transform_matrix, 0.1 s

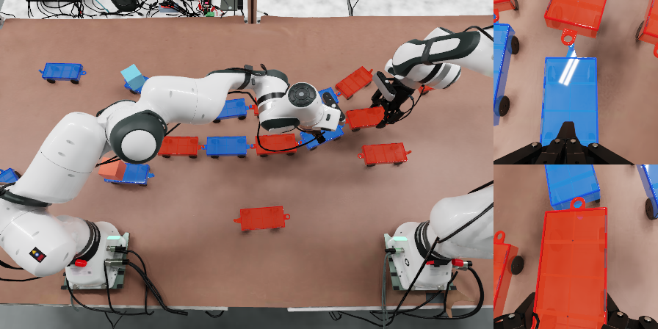R 449 -449 49, -29 32 -90, 95 23 -23, 72. L 385 -226 59, 14 -32 -94, -91 -40 1, 0. Camera -93 17 1041, 34 1 -94, 0 -100 -1
right matrix: -0.134 0.946 -0.294 0.449 0.918 0.230 0.323 -0.449 0.373 -0.226 -0.900 0.049; gripper: 0.072
left matrix: 0.381 -0.914 0.135 0.385 -0.856 -0.405 -0.321 -0.226 0.348 0.007 -0.937 0.059; gripper: 0.000

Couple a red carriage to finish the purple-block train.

right matrix: -0.153 0.948 -0.278 0.447 0.916 0.242 0.321 -0.449 0.372 -0.206 -0.905 0.041; gripper: 0.032
left matrix: 0.385 -0.912 0.142 0.386 -0.856 -0.410 -0.314 -0.227 0.345 -0.001 -0.939 0.050
